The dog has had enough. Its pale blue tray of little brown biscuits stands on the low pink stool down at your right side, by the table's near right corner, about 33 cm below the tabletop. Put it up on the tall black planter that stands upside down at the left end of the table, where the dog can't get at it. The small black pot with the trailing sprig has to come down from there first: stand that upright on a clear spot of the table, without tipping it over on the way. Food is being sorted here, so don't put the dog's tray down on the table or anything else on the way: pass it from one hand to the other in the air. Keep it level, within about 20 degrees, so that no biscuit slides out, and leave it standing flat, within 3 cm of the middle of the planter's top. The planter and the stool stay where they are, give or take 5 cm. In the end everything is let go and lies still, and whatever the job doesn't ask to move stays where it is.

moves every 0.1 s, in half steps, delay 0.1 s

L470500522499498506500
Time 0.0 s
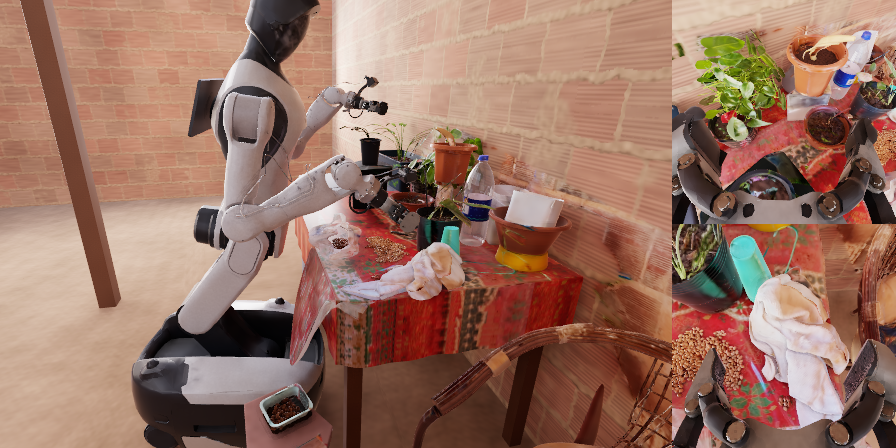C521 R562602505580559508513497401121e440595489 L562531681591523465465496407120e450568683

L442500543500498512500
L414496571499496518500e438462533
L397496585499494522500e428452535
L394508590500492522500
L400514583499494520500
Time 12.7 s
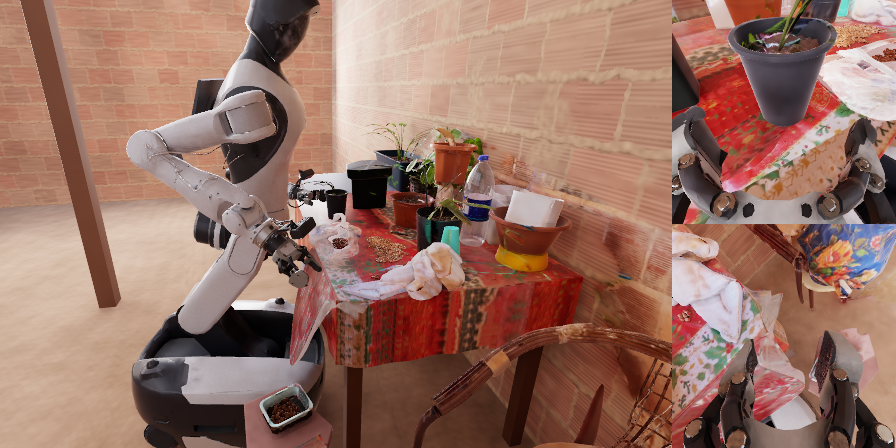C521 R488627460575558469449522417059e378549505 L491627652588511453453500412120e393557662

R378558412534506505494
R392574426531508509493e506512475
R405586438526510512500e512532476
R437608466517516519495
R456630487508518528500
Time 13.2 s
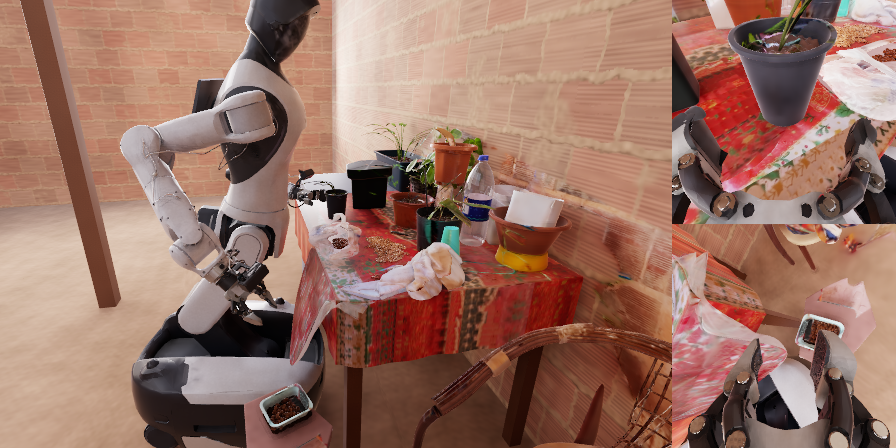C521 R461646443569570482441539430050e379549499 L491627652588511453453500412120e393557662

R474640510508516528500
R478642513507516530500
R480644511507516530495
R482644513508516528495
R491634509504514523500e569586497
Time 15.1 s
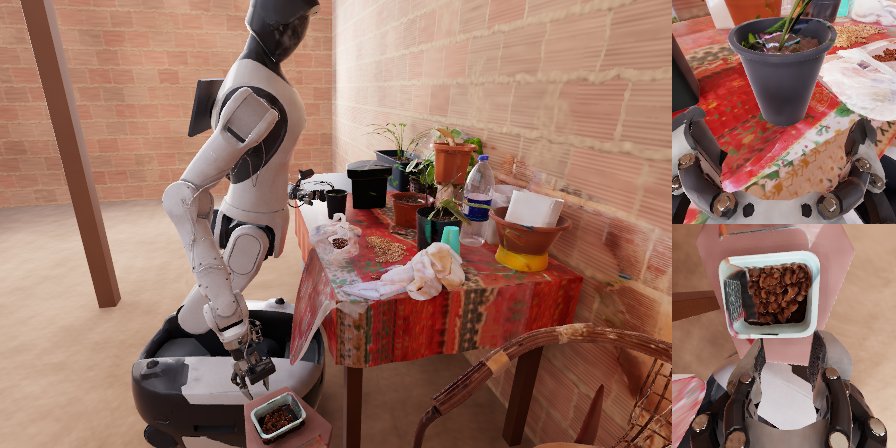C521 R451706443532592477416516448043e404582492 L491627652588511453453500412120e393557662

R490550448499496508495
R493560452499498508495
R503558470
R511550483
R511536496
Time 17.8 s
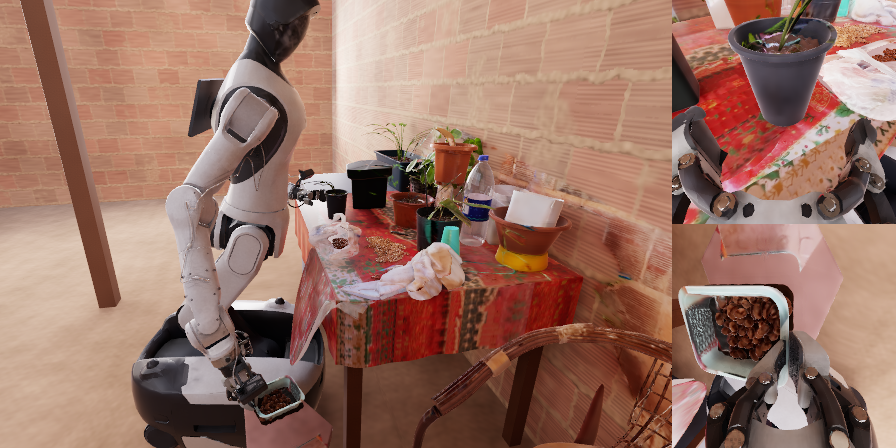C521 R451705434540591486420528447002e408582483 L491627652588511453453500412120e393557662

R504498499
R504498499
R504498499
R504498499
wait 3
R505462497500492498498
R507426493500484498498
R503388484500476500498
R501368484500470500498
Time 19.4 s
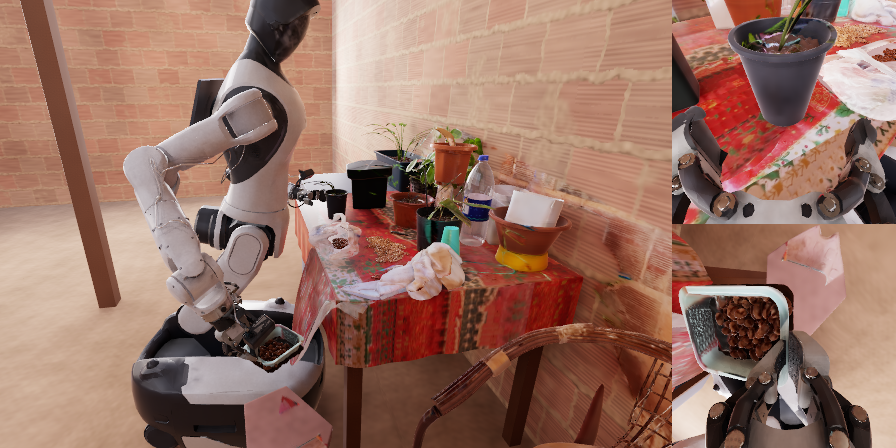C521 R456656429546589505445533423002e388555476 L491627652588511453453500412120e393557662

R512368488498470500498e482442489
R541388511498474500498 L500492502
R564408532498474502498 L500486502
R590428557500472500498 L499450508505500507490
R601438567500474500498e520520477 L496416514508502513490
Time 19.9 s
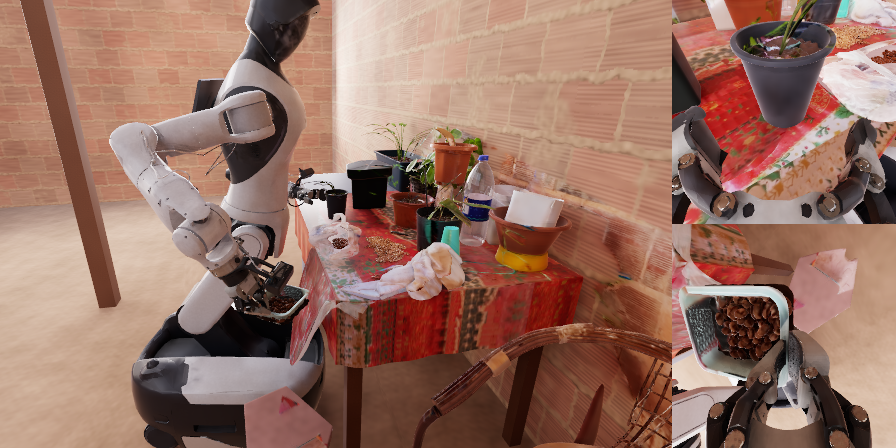C521 R466631433544589515463533413002e386544472 L491625652588512453453500412118e391553662

R608442574500472500498e529532470 L493378517510504516481
R616438571498474498498 L493362519511504518486
R614440573498474498498 L495358517513506518479
R612440575500472498498 L496362515515508521486
R607442576500472498498 L512388498518518515484e485442479
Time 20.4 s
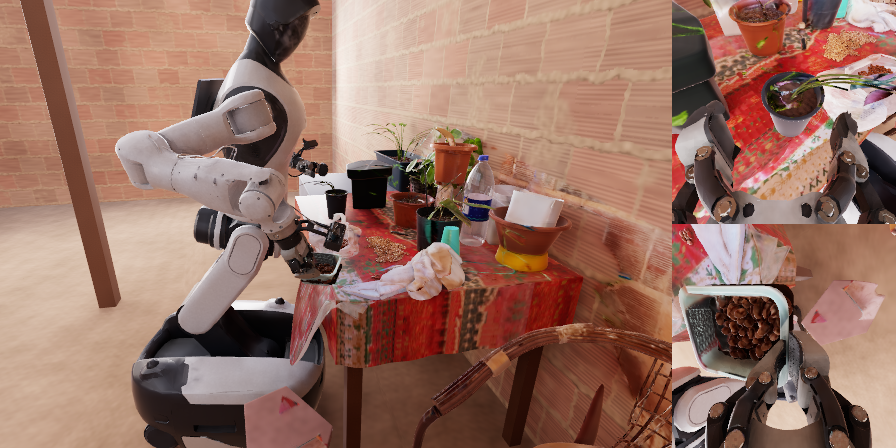C521 R496615453538589525486533407002e398547459 L490591658582532453450499413087e383528664

R605446578498470500498 L529414480520528511490e501486504
R588458595500464500498 L559438463522540503488
R573466611500458500498 L572460445522552500493
R557476625500452500498 L575470437522554500490e589526613
R550480632498448500498 L575472439522554501493e608530608
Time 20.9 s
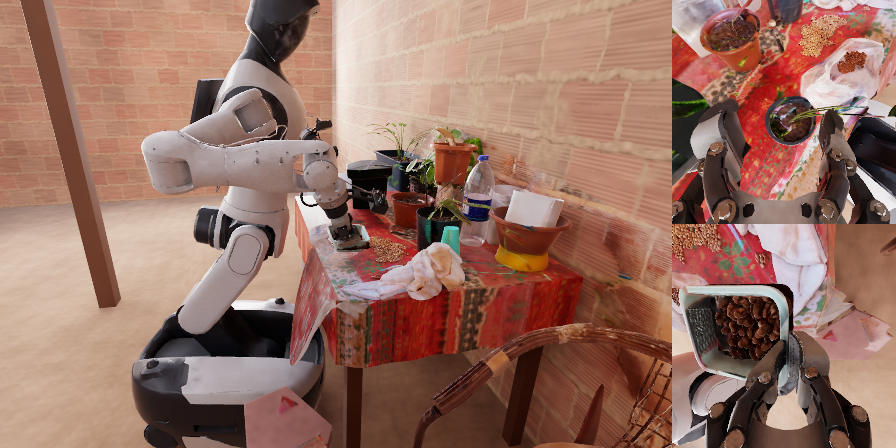C521 R516605475530589535513533406002e420543443 L501578649562546436426508434071e391521674

R546484633498448500498 L571470434521552497491
R546486631498448500498 L566474428521550497494
R545486627498448502498 L540482403519546495491
R545486627498448502498 L521488382520542491494e608512544
R547488627496448501498 L504492361516540490491e610510532
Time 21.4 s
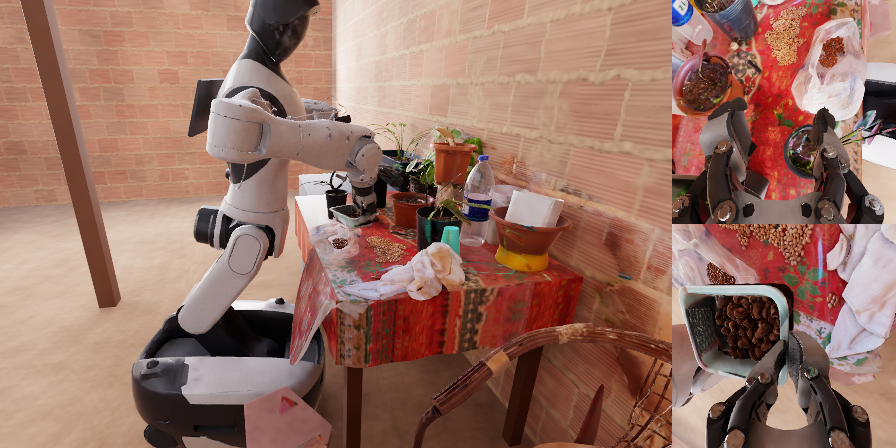C521 R529599512509588546557533425002e462524440 L516574627530560426404518477056e425522696

R547490627496448501498 L499490352514540488494
R549488627498450500498 L493494351516540488491
R548488629498450500498e635458617 L489496352518540489494
R549488627498452500498e618470626 L488496358518538491491
R549488621498454498498 L491496365516538490494
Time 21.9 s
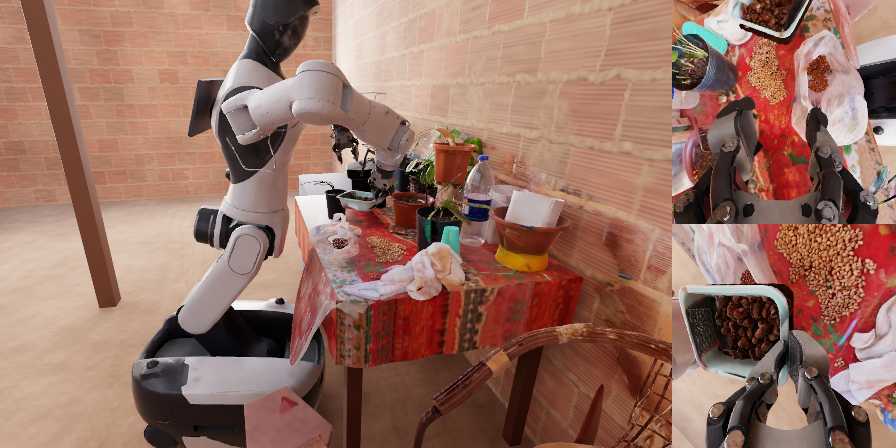C521 R540595542489589545583533455002e496510459 L516572593513568428404528508045e457516699

R536492589498466498498 L497498402511528492495
R525496561500478500498 L498498435507518493500e581454450
R514500527500490500498 L501498468503508496500e537470471
R507502507 L501500492
hold
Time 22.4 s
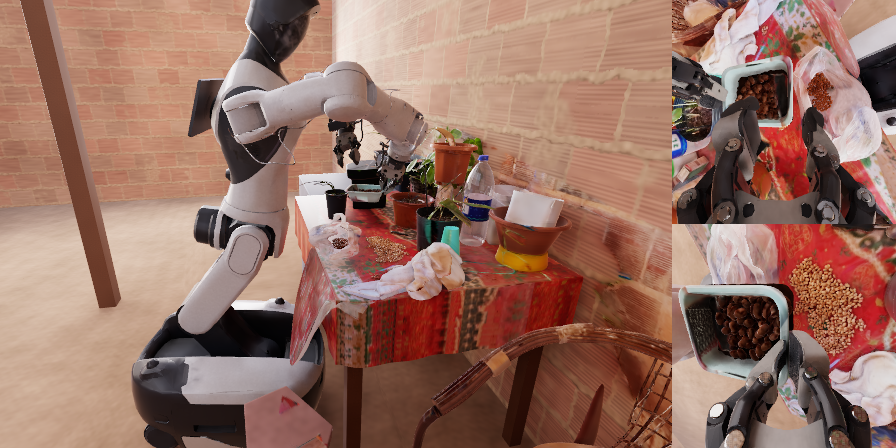C521 R546594559480589542591532475002e510510478 L515572575504572431409532527039e483506688

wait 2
L499524484
L499548469
L492572460
L493580456
L492572464
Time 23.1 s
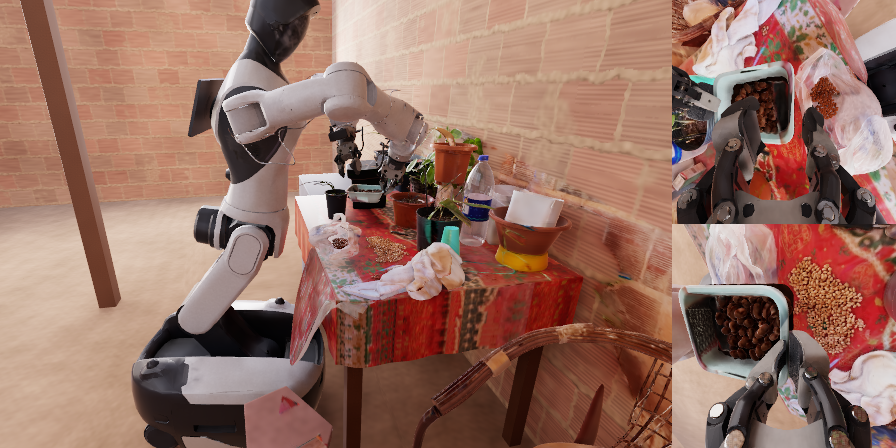C521 R546594559480589542591532475002e510510478 L516582568506572431409533527039e490508683

L494562475e543504460
L498542486e529490468
L499528496
L500512498
L498506500
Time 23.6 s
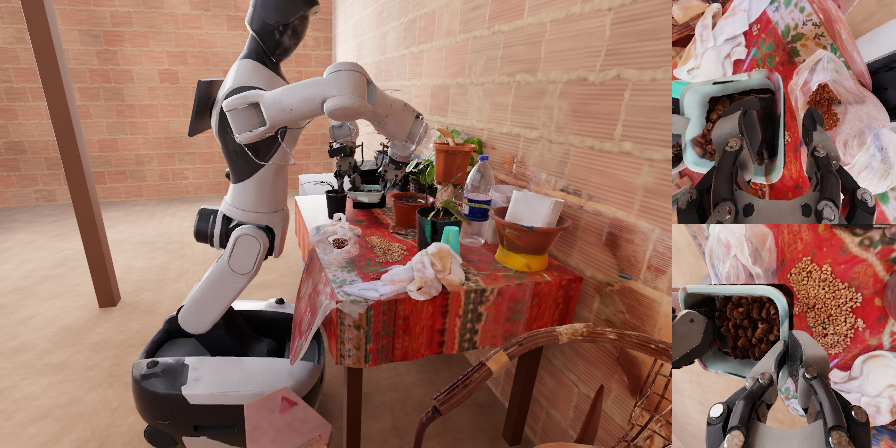C521 R546594559480589542591532475002e510510478 L515593564505572431409532527039e499509675

hold
hold
hold
L500500500500498500461
L500500500500498500461
L498500500500500500475
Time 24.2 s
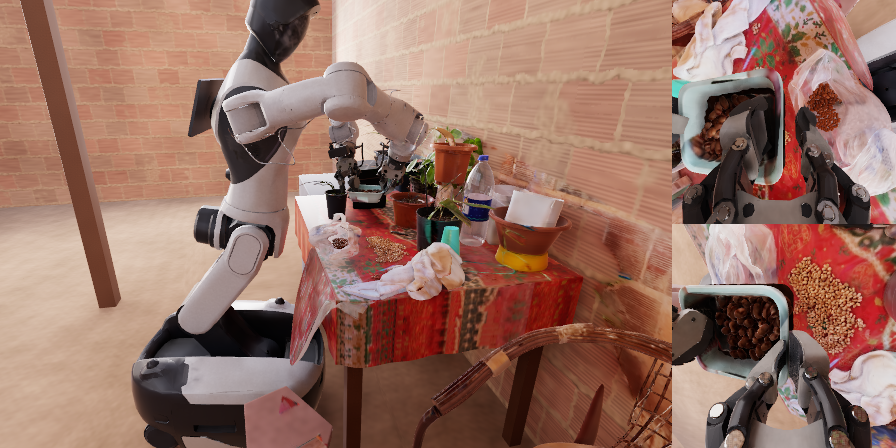C521 R546594559480589542591532475002e510510478 L515593564505572431409532527016e499510675

L498500500500500500495
hold
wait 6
R500498500500502500533
R500498500500502500533
R500498500500500500525
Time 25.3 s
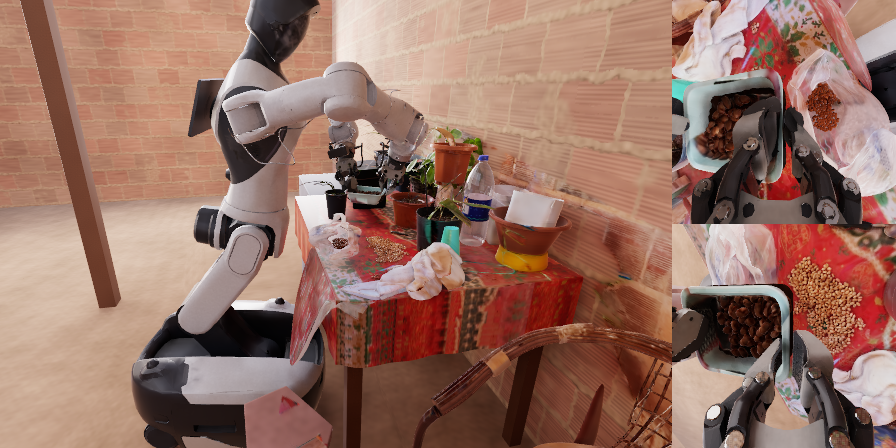C521 R547594559481589542591532474018e510510478 L515594564505573431409531527002e499510675

R500502500498498502507 L502498498
R504482488
R507464479
R516440460
R520430449
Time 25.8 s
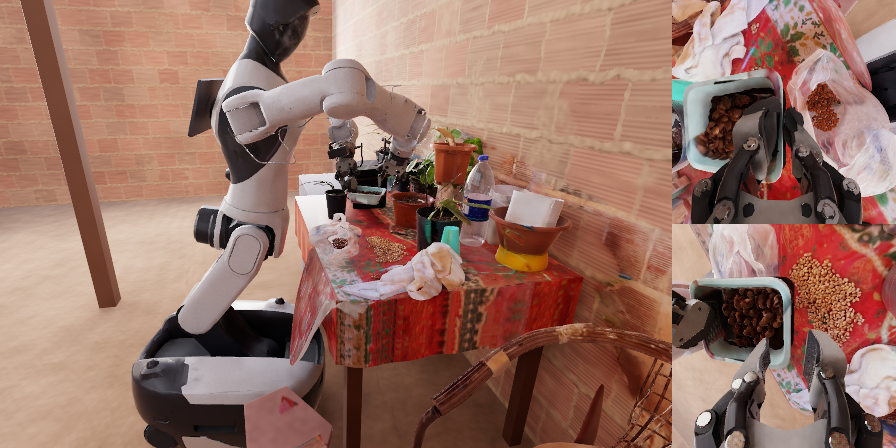C521 R547589556479589541591533475034e509508477 L515594564505573431409532527002e499510675

R519442454
R513458468
R505480483
R505492495
hold
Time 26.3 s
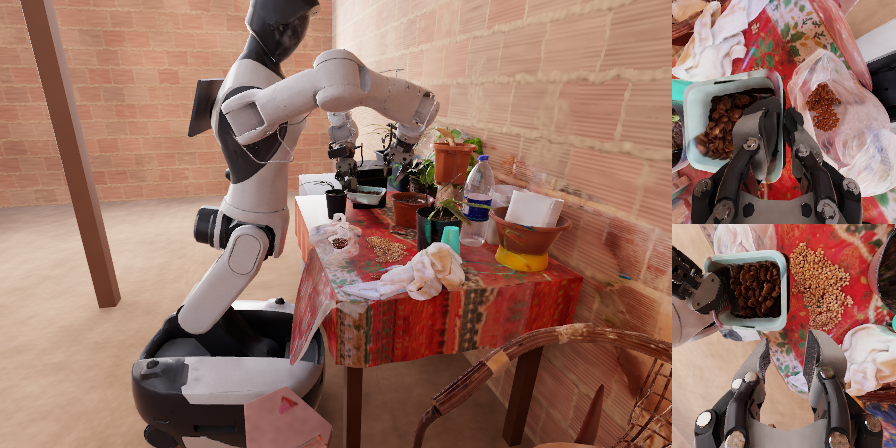C521 R550578548480589541591533474034e505504472 L515594564505572431409532527002e496509678

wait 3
L507482533500490500498
L512464567500480498498
L516448602498470498498
L516438618498464498498
L522444629498458498498
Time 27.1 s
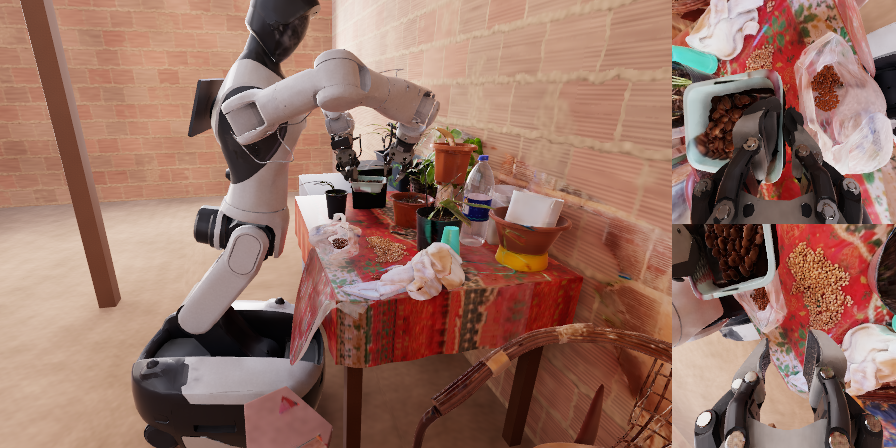C521 R550578548480589541591533474034e505504472 L518586579517572433406533512002e482510688

L520452629496458497498
L523470635496456497498
L525482638498454500498
L524488640498452500498
L524488640498452498498
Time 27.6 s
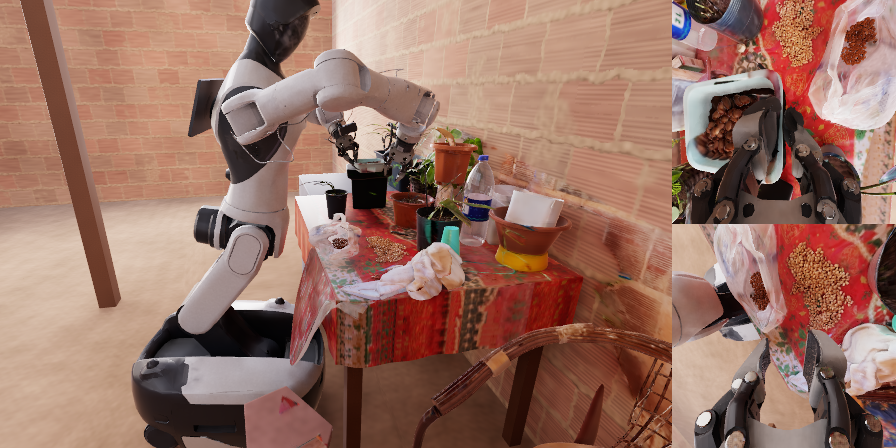C521 R550578548480589541591533474034e505504472 L525578614542572445409534475002e439525700

L524490642498452500498e397570463
L523494646498452502498e423560463
L528490644498452498498
L526490644500452498498
L524496640500454500498
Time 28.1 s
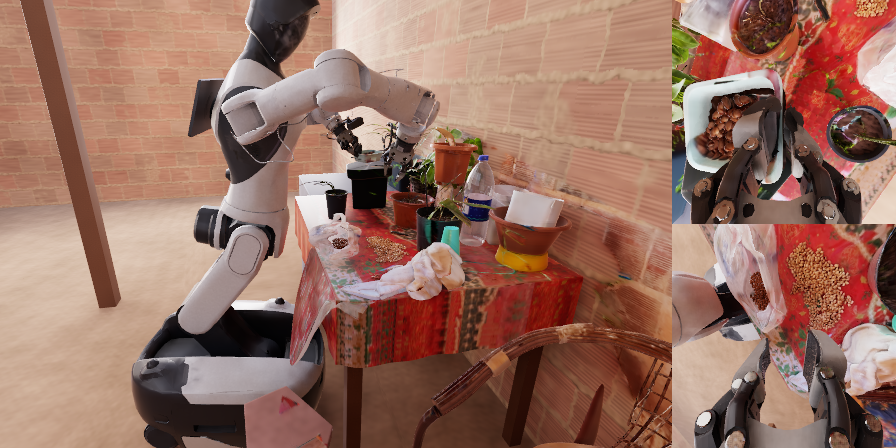C521 R550578548480589541591533474034e505504472 L531576651562571467428535439002e417539692

L521504635500458500498
L515526608500472500498
L513542585500484500498
L507550548498494502498e503518496
L502548527e503518496
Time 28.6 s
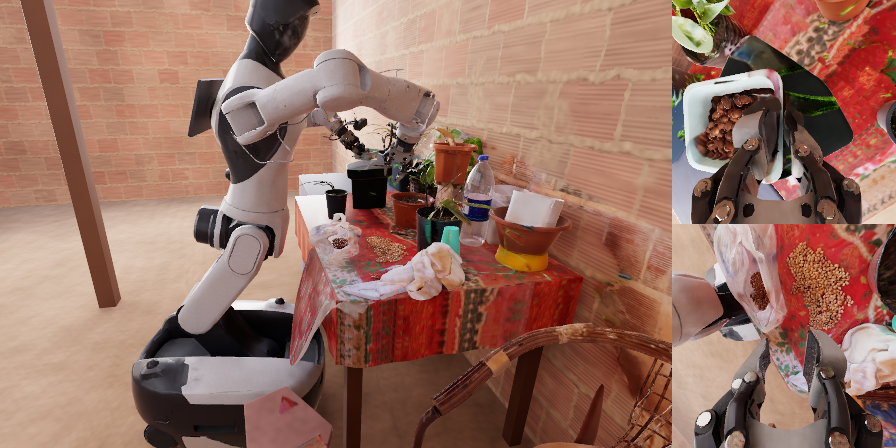C521 R550578548480589541591533474034e505504472 L536581679569571485447536423002e414541690

L501532506
L500520502
L498508498
L498504498
hold
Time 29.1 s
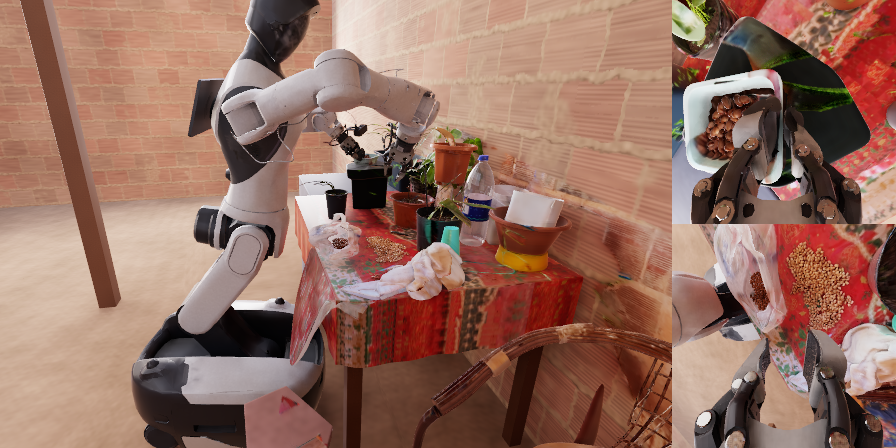C521 R550578548480589541591533474034e505504472 L536586682569571485447535423002e414543689

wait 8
L500500500500500500530
L500500500500500500530
L500500500500500502522
L500500500500500502505
L493482503
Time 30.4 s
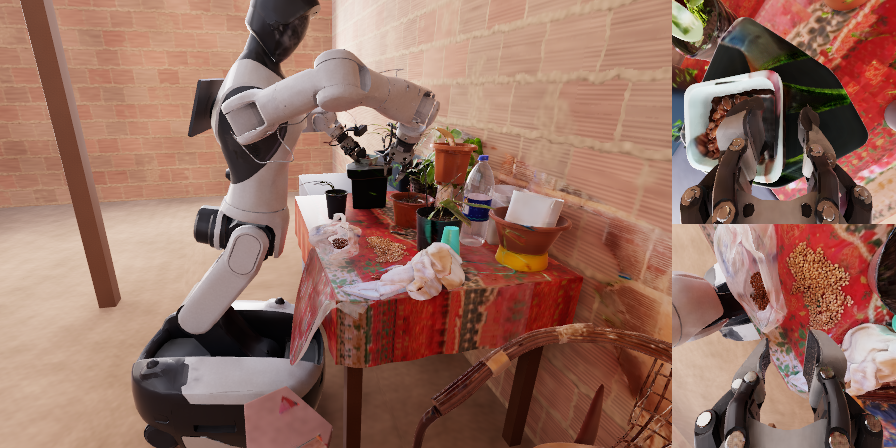C521 R550578548480589541591533474034e505504472 L536586681569571484447534423031e413543689

L487466504
L473444506
L462432510
L451426514
L445428516
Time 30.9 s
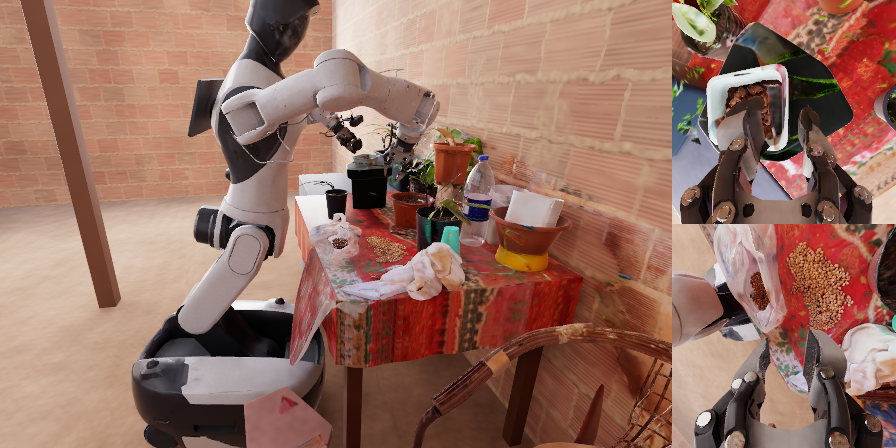C521 R550578548480589541591533474034e505504472 L528572682568571484446533423031e410543687

L455446515
L470464511e484512483
L485484504e495516491
L498492500
hold
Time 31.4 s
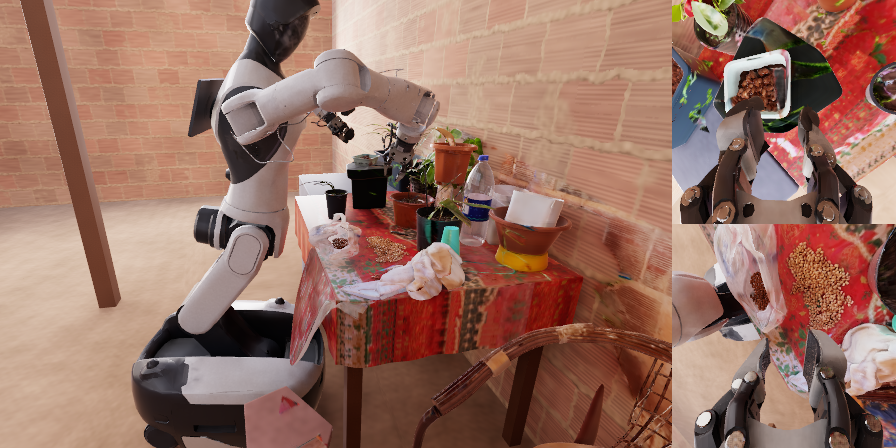C521 R550578548480589541591533474034e505504472 L522564685569571485447534423031e405544684

hold
hold
hold
hold
hold
